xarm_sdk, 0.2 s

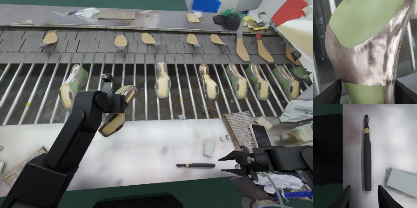R 321 -350 67, 2 68 -73, 100 -7 -3, 31. L 572 32 82, 36 -33 -87, -17 -94 28, 58. Camera 296 -66 598, 47 -10 -88, -7 -100 7
right.set_servo_cartesian([320.7, -349.8, 66.8, -177.3, -43.2, 84.1])
right.set_gripper_position(262)
left.set_servo_cartesian([571.7, 31.9, 81.6, 162.2, -23.4, -3.0])
left.set_gripper_position(492)

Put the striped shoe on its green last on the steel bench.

right.set_servo_cartesian([323.9, -339.8, 55.4, -178.3, -43.2, 85.5])
right.set_gripper_position(275)
left.set_servo_cartesian([518.1, 4.3, 83.9, 165.0, -24.5, -14.8])
left.set_gripper_position(154)
